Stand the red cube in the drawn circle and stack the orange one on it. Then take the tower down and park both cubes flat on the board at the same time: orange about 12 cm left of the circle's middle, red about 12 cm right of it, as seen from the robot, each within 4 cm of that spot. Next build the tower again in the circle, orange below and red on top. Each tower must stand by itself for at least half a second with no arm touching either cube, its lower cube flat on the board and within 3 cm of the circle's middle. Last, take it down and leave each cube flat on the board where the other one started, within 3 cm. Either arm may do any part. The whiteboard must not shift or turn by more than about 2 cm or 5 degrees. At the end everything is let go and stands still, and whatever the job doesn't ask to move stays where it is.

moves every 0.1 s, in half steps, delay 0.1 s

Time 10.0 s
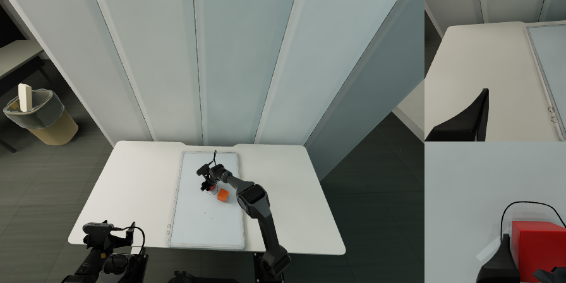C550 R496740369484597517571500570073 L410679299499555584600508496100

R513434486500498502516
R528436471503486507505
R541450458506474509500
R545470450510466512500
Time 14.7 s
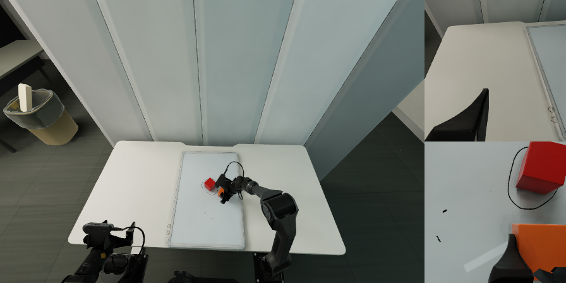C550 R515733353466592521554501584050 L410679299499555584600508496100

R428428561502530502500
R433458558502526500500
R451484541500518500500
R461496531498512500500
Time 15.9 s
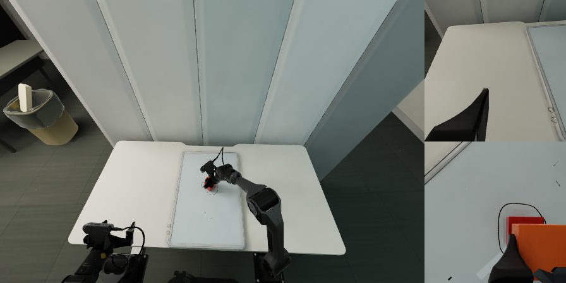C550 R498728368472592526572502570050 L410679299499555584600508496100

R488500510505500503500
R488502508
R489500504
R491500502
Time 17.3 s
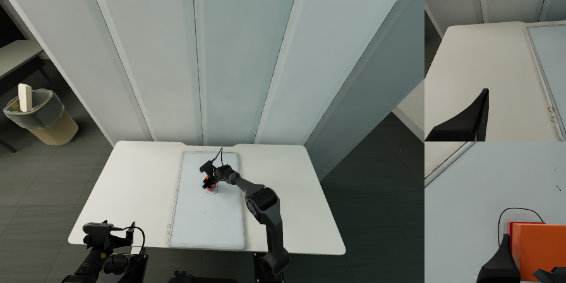C550 R497729369471592528571501570073 L410679299499555584600508496100

R502494502500500500516
R502494502500500500505
R502494502
R502494502
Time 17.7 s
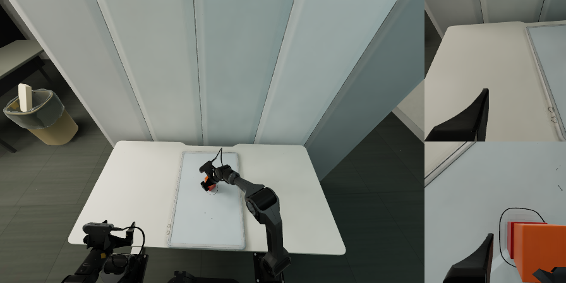C550 R496729369471592528571501570099 L410679299499555584600508496100

R502496500
hold
hold
hold
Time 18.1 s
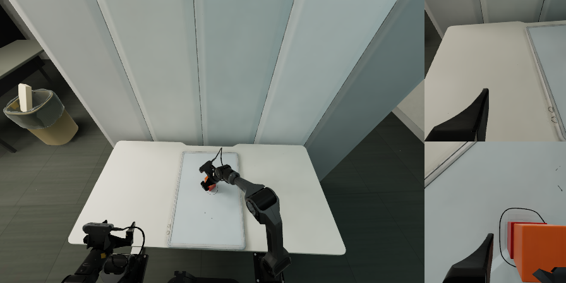C550 R496728369471592528571501570099 L410679299499555584600508496100

hold
hold
R500498502502500500460
R500498502502500500460
R500498502502500500460
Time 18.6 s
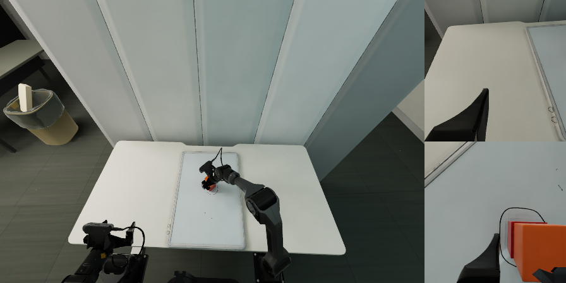C550 R496729369471592528571501570074 L410679299499555584600508496100

R500498502502500500460
R500498502502500500460
R500498502502500500460
R500498502502500500460
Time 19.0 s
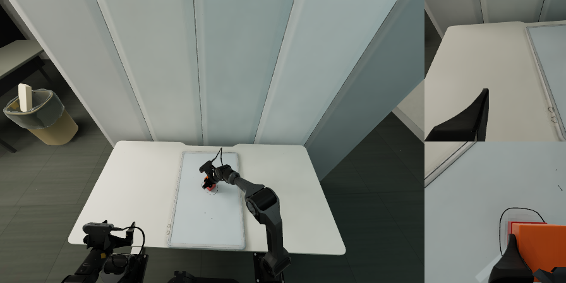C550 R496728369471592528571501570050 L410679299499555584600508496100

R500500502500500500460
R491484502
R485468503
R456464503
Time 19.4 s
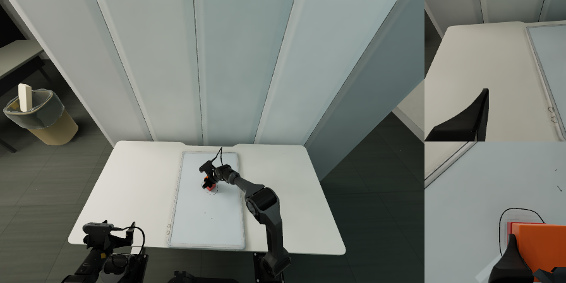C550 R496727369471592528571501570050 L410679299499555584600508496100

R431468500
R437482497
R436502495
R431514496495502497490
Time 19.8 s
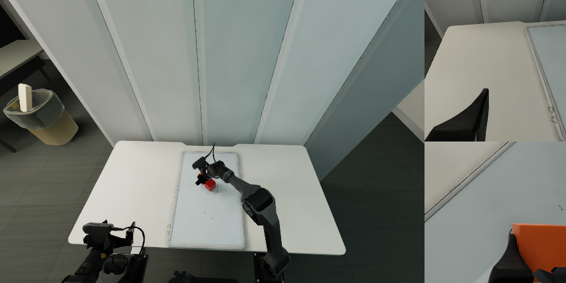C550 R486721371470590530571500570050 L410679299499555584600508496100

R419516497
R440514496
R446530495
R449542498
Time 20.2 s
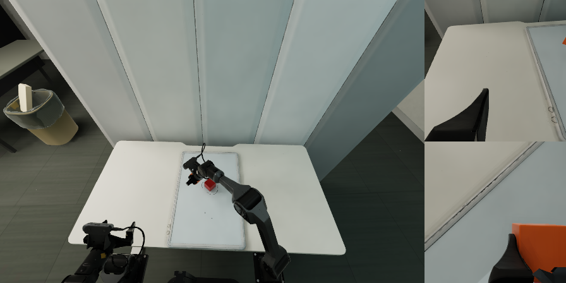C550 R475722371470591530572500570050 L410679299499555584600508496100

R457544499
R466548495
R478548496
R484544497
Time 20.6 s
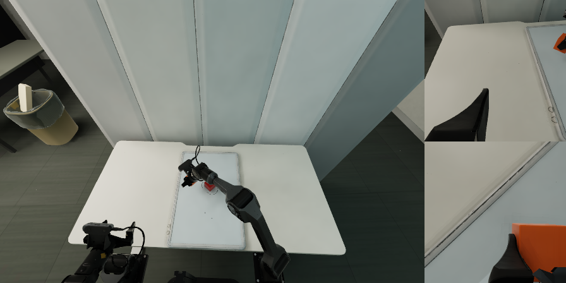C550 R469729371471591529572501570050 L410679299499555584600508496100

R488538500
R489532502
R492526500
R492526498
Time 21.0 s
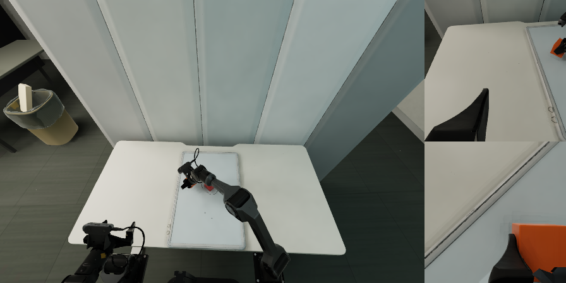C550 R467734371472592529572501569050 L410679299499555584600508496100

R495528497
R497530495
R497532495
R499526496
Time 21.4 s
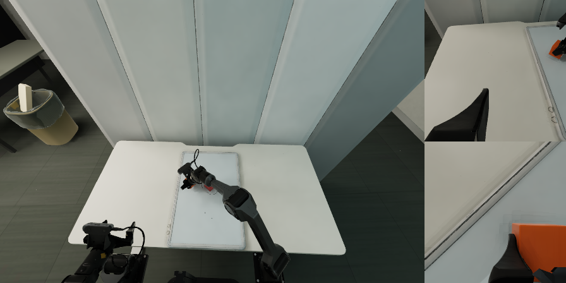C550 R467737372471591529572501569050 L410679299499555584600508496100

R499520494
R499516494
R499514496
R499512496
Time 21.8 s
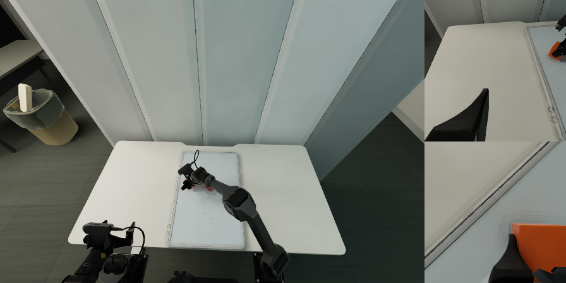C550 R467738371471591529572501569050 L410679299499555584600508496100

R499512496
R499510496
R499506496
R498504498
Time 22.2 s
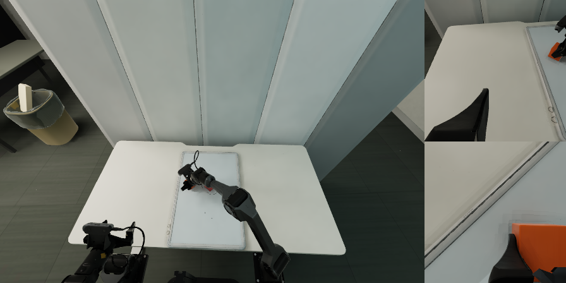C550 R467740371472592529572500569050 L410679299499555584600508496100

hold
hold
hold
hold
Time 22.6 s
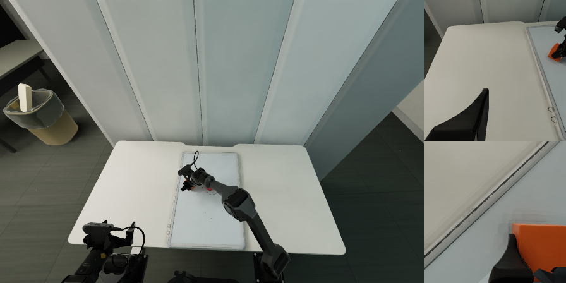C550 R467740371472592528572500569050 L410679299499555584600508496100

hold
R500484502500500500540
R500470500500500500540
R506450499500500500540
R513434499500498500523
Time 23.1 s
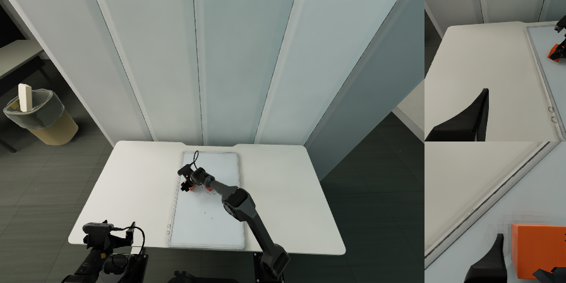C550 R467739371472592529572500569084 L410679299499555584600508496100

R542426496498498498508
R570428496495500495500
R591452494491500492500
R604478493489502492500
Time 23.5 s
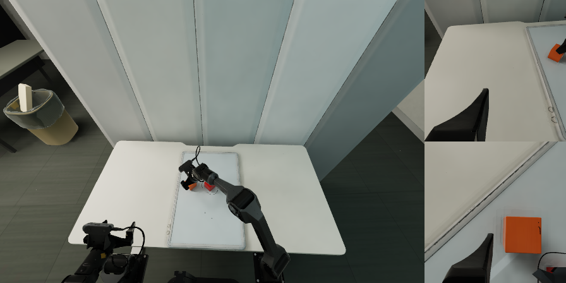C550 R472727371472591529571499570099 L410679299499555584600508496100

R594494491489500492500
R580502490489500492500
R565504491491500494500
R557504489493500496500
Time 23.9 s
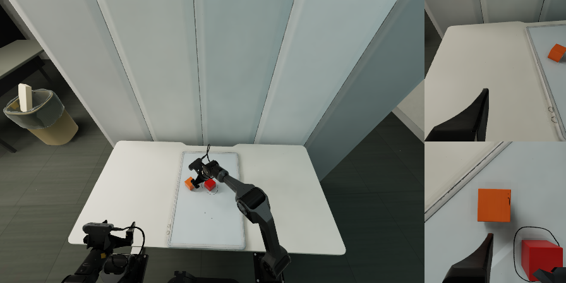C550 R485725370476593526571499570099 L410679299499555584600508496100

R549504490493500496500
R534500495
R525502497
R521506496
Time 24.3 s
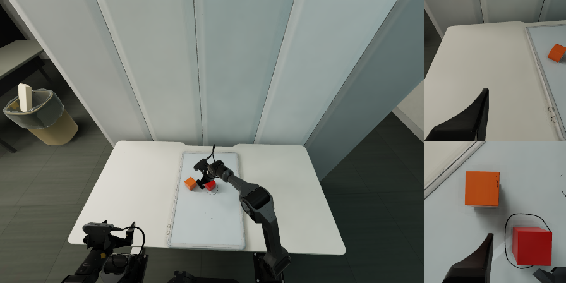C550 R492726370478594524571499570099 L410679299499555584600508496100

R521510496
R521510498
R520508500
R518506500
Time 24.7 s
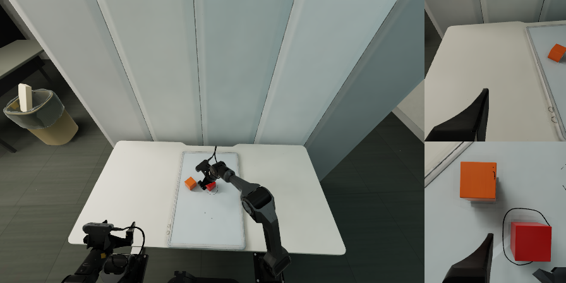C550 R494728369478595523571499570099 L410679299499555584600508496100

R514504501
R510500500
R508498500
R508496500
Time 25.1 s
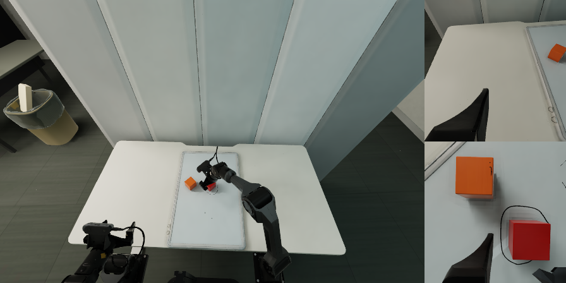C550 R495729369478595523571499570099 L410679299499555584600508496100

R508496500
R508496500
R506498499
hold
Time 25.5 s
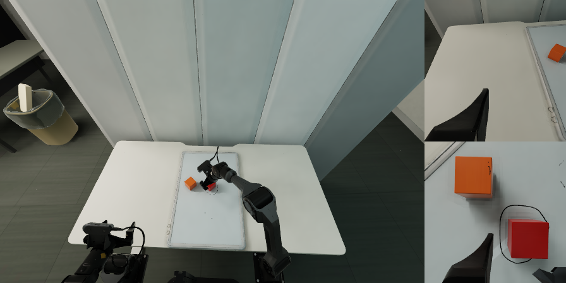C550 R496729369478595523571500570099 L410679299499555584600508496100

hold
hold
hold
R498524500500500500495
R498548500500502500495
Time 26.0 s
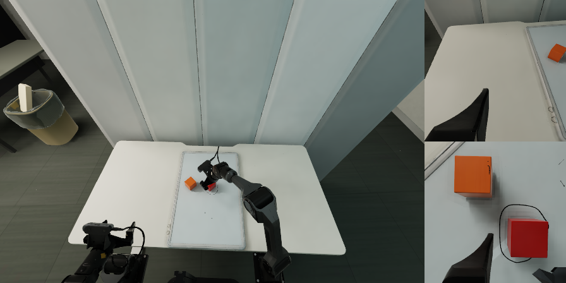C550 R496729369477595523571500570098 L410679299499555584600508496100

R498562502500502500490
R498570500498502500490
R498556500498502500490
R498538500498500500490
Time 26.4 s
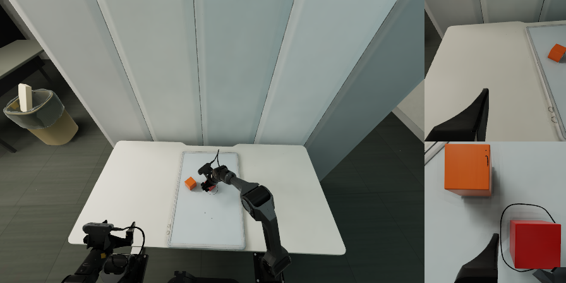C550 R496737369477595523572500569085 L410679299499555584600508496100

R500522500500500500490
R500514500500500500490
R500512500500500500490
R500510500498500500490
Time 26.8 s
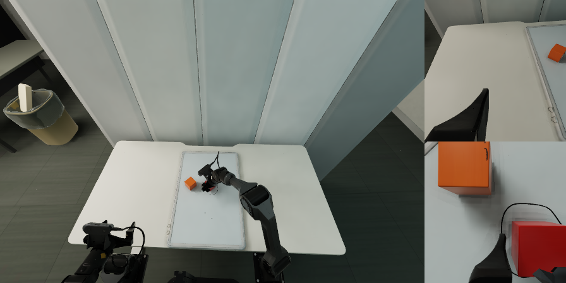C550 R496739369477594524572500569069 L410679299499555584600508496100

R500510500498500498490
R500510500498500498490
R500508500498500500490
R498504500500500500490
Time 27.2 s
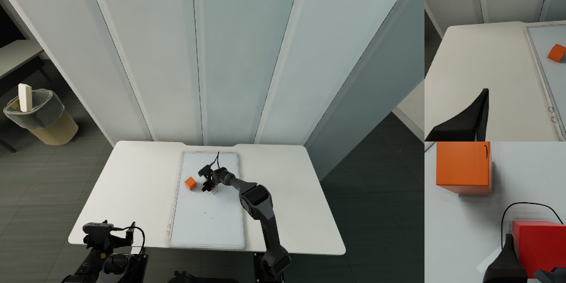C550 R496740368477595523572501569054 L410679299499555584600508496100

R504484503500500500490
R508468502500502500490
R535458501500506500495
R557448502502512500495
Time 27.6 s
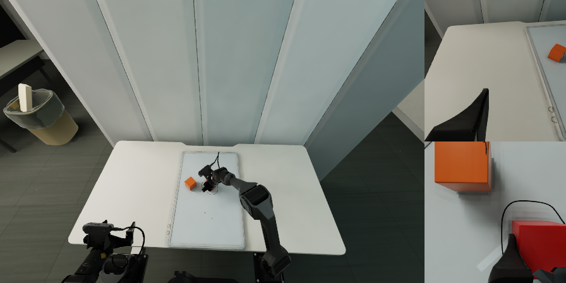C550 R497740368478595522572501569050 L410679299499555584600508496100

R580458500502518500495
R589476496500522500505
R580486496500520500500
R576492499502520500500
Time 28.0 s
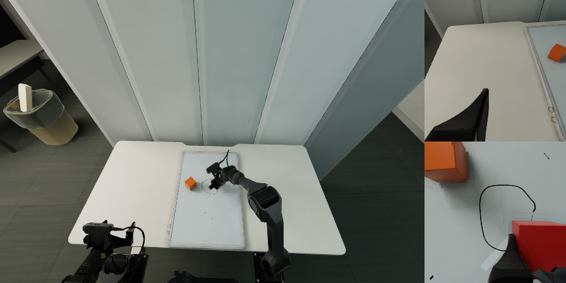C550 R509735368480595524579501562050 L410679299499555584600508496100

R569492502504518501500
R553492503504514501500
R542498503504512501500
R536502503504510501500
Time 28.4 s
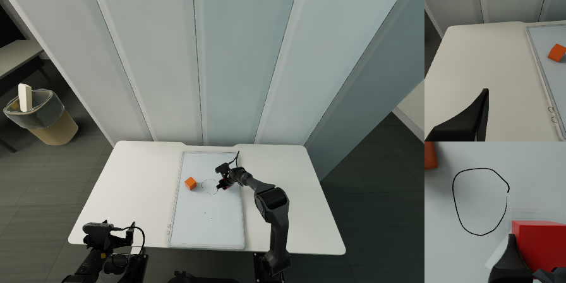C550 R520735368483595525584501554050 L410679299499555584600508496100

R532504505504508501500
R524506505504506501500
R516508503
R510510502
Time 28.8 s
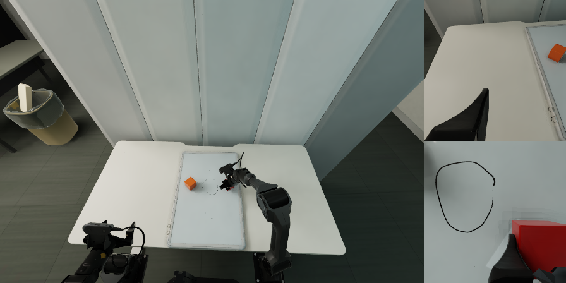C550 R525737368484595526587501550050 L410679299499555584600508496100

R506510501
R504512501
R502516500
R500518498
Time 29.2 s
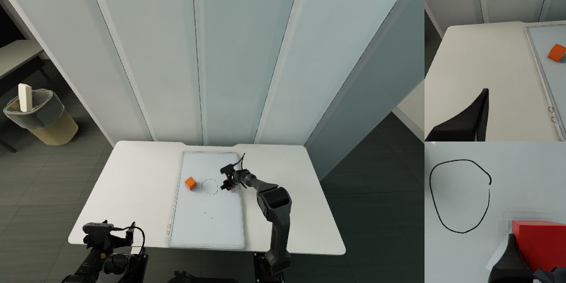C550 R526739368484595527587500550050 L410679299499555584600508496100

R500512498
R500506500
hold
hold
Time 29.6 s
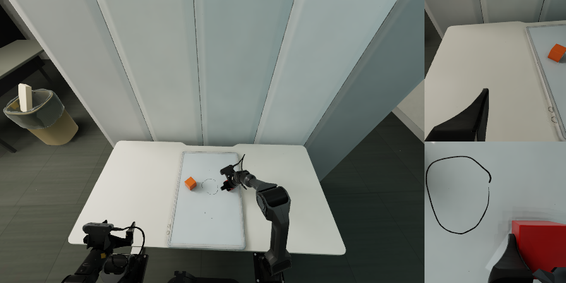C550 R526741368484595527587500550050 L410679299499555584600508496100

R500486500502500500540
R500470500502500500540
R496446499502500500536
R490426498500500500516
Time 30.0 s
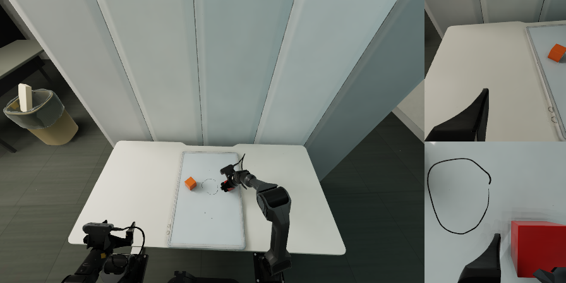C550 R526739368484595528587500550088 L410679299499555584600508496100

R463430501500496500505
R439444500502492500500
R425458497502490500500
R417472495502488502500
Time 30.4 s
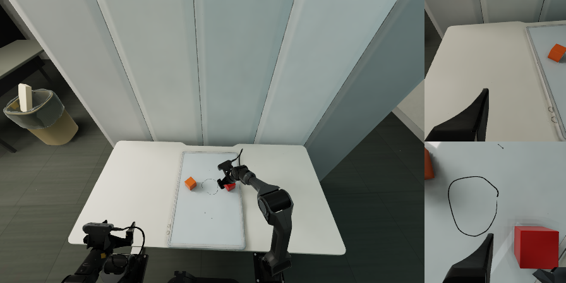C550 R520729369482594529586500551099 L410679299499555584600508496100

R415484499502488502500
R411496498500486500500
R438502495498490500500
R438500495500490500500
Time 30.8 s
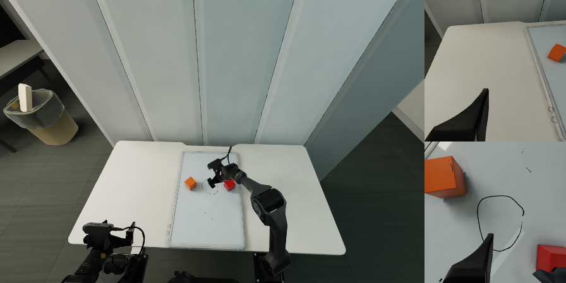C550 R506727370478593530582501557099 L410679299499555584600508496100

R431500496502488500500
R418498499502488500500
R438498495500490498500
R438500495500490498500
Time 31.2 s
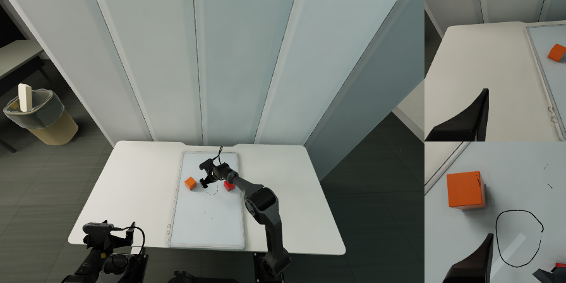C550 R495727371476592530579501562099 L410679299499555584600508496100

R429500496500488500500
R417500497502488500500
R438498493500490500500
R444498493500492498500
